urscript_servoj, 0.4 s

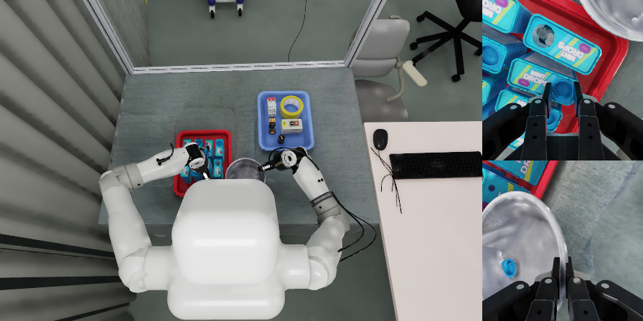R joints -29 -21 34 -79 24 -6 72, 401 -119 94, 7 57 -82, 48 -74 -48, 8. L joints -64 29 -90 -89 -23 -4 -67, 384 113 106, 5 -12 -99, -91 -42 0, 28. Camera -16 -39 1252, 36 1 -93, -1 -100 -1
servoj([-0.5085, -0.3724, 0.5872, -1.3756, 0.4215, -0.1082, 1.2560]) # right
rq_move(232) # right
servoj([-1.1241, 0.5122, -1.5644, -1.5543, -0.4092, -0.0651, -1.1752]) # left
rq_move(174) # left

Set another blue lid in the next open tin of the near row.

rq_move(255) # right
servoj([-1.1321, 0.5197, -1.5566, -1.5739, -0.4012, -0.0593, -1.1911]) # left
rq_move(131) # left
